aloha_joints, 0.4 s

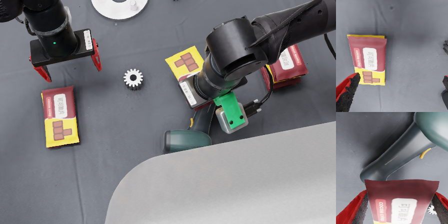R joints 27 158 -59 -22 -90 -96, 374 -65 109, 10 6 -99, -26 97 4, 66. L joints -31 156 -98 0 89 -59, 469 174 107, -19 -1 -98, 1 -100 1, 92. Camera 156 57 785, 27 -6 -96, -22 -98 0
[-0.546, 2.723, -1.709, 0.001, 1.551, -1.032, 0.94, 0.472, 2.758, -1.036, -0.380, -1.565, -1.676, 0.67]

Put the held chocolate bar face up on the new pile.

[-0.489, 2.606, -1.642, 0.077, 1.537, -0.882, 0.94, 0.551, 2.381, -0.887, -0.366, -1.533, -1.707, 0.25]
